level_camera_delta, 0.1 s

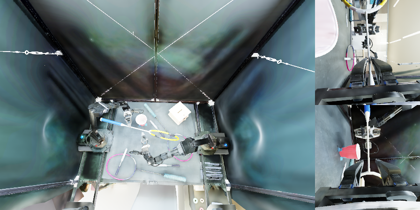R -97 1072 267, -34 -1 94, 3 -100 0, 38. L -209 1070 331, 35 1 -94, 3 -100 0, 7. Camera 1242, 2 89 45, 100 -2 0

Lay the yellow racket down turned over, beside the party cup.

R491500527500502500501 L500500500500500500493
